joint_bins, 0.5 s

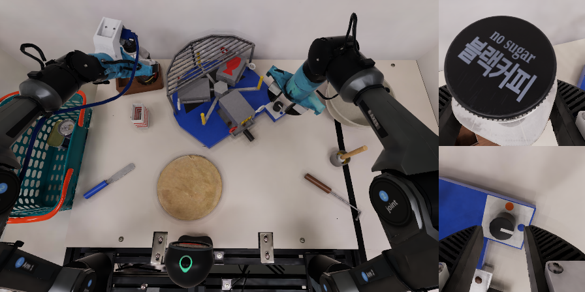R joints 8 117 -94 2 62 47, 442 -204 56, 17 6 -98, -61 -78 -15, 40. L joints -5 117 -86 -24 19 31, 561 215 86, 69 -18 -70, -25 -97 -1, 71. Camera 145 -25 588, 30 0 -95, 1 -100 0

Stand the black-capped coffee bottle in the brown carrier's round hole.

128 121 125 128 135 129 109 128 128 128 128 128 128 83
